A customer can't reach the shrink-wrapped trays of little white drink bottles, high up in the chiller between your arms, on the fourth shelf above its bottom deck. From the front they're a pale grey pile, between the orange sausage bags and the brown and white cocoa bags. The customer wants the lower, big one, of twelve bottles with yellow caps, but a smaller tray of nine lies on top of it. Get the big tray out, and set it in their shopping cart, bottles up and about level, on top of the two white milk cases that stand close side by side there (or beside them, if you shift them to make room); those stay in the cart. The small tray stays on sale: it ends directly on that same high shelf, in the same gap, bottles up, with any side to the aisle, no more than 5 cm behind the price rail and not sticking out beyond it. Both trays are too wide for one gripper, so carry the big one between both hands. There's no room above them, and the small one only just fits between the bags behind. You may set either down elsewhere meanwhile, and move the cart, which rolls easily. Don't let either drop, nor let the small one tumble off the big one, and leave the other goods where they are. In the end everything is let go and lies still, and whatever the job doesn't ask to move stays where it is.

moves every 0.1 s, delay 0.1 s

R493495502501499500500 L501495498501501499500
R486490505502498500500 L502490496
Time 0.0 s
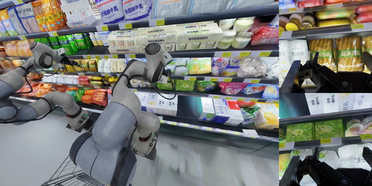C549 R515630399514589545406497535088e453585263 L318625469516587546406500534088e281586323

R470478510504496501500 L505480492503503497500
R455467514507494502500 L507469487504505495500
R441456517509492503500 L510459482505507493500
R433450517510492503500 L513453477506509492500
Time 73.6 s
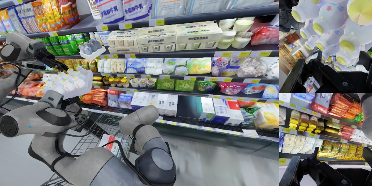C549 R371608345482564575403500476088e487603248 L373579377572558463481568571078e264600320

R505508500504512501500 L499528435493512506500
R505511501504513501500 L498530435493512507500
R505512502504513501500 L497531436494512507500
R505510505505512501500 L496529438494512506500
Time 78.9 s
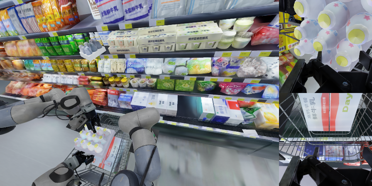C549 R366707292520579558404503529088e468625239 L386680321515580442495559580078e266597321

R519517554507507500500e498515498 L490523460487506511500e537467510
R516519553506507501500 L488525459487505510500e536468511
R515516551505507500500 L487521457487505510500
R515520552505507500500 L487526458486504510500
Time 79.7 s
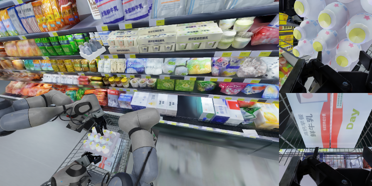C549 R368730294518581555404502529088e465631239 L387704324510582443492558581078e286593316

R515519553506507500500 L487522455485504509500
R515520551506507500500 L487523456486503509500e537488506
R514521549506506500500e488516500 L487523457486503508500
R512518546506506500500e488513501 L487519458486503507500
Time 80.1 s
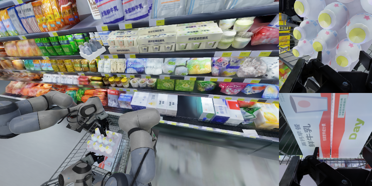C549 R368741295518583553405501530088e462633239 L388715326509582444491557582078e295595313

R510514543506506499500 L487515459487502506500
R510509540506506499500 L488509460487502506500
R509505538506506499500 L489505462488502505500
R507504536506506500500 L489504464489502505500
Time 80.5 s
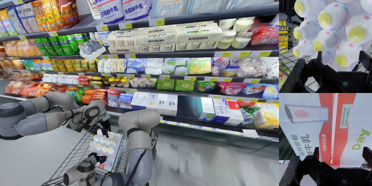C549 R369749295518584552405502530088e459635239 L389723326509582444491557582078e302597312

R507504535506505500500e492508501 L490505467489502505500
R506504535506505500500e492507501 L491505470490502504500
R506504534506505500500 L492505472491502504500
R506503533506505500500 L493505474492501504500
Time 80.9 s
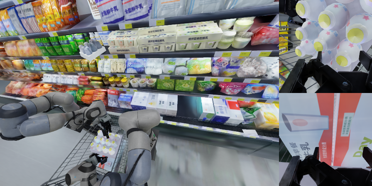C549 R369754294518584551405502530088e457636239 L388727325508582443490558581078e305598311

R505502532506504500500 L494505476492501504500
R503501529505504500500e493504501 L495506479493501503500
R502501527505504501500e493503501 L495508482494502503500
R502498526505504501500 L495507483495502503500
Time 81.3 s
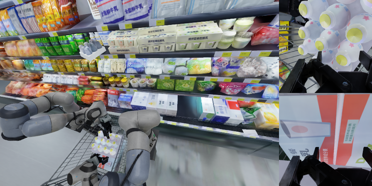C549 R369758294518584551405503531088e455637240 L388729325509581442490559580078e307599311

R502499524504504501500 L495507485496502503500
R502500522504504501500 L496506486496501503500
R503502520503504500500 L496506487496501503500
R503503518503503500500 L497506489497501503500
